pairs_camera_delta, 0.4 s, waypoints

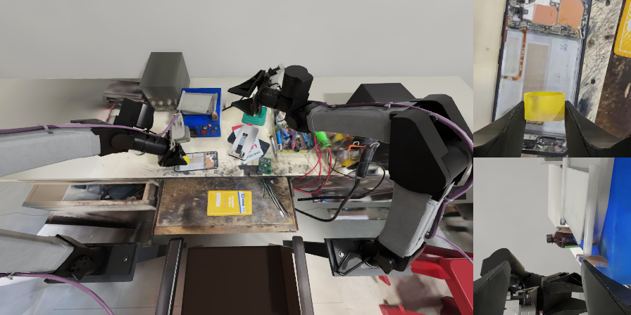R -8 -202 523, -86 -40 33, 15 41 90, 55. L -186 4 562, 70 21 68, 23 84 -49, 29. Camera 633, 1 -45 -89

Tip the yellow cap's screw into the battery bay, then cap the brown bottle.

R: position x=+0 y=+0 z=+0 rotation rx=+0.0 ry=+0.0 rz=+0.0 grip=+1 | L: position x=+7 y=-7 z=+4 rotation rx=-1.6 ry=-16.7 rz=+8.2 grip=-29
